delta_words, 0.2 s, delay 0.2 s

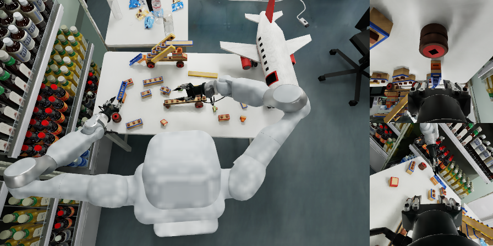R -63 1067 530, -88 47 6, -30 -65 70, 49. L -407 1148 547, 16 50 85, -98 -1 19, 41. Camera 1216, -1 95 32, 100 1 0

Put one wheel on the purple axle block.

R right 20 down 19 away 5 tipnear 14 cw 6 tipright 7 close 1 L right 0 open 1
